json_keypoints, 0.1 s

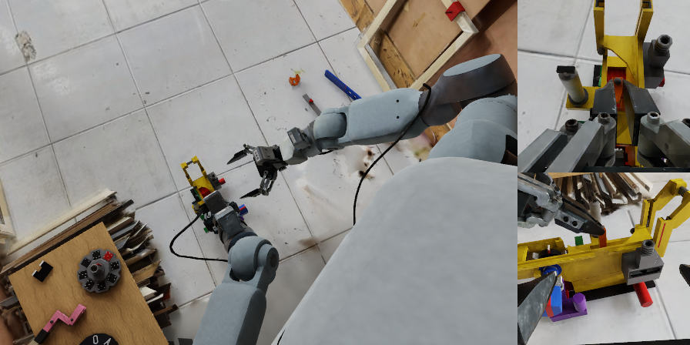R 379 -184 115, 49 75 -45, 84 -54 1, 101. L 404 -109 104, 70 -25 -67, -33 -94 0, 8. Camera 124 44 1181, 19 -26 -95, -80 -60 0
{"right": {"points": [319.7, -273.8, 169.5, 327.9, -151.5, 114.6, 429.2, -217.3, 116.1]}, "left": {"points": [319.7, -79.6, 184.3, 399.3, -122.5, 104.2, 408.7, -95.9, 104.2]}}

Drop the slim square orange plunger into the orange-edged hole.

{"right": {"points": [319.3, -273.8, 169.2, 327.4, -151.3, 114.2, 429.2, -217.4, 116.0]}, "left": {"points": [319.7, -81.0, 184.2, 400.6, -120.6, 104.3, 407.3, -101.8, 104.3]}}
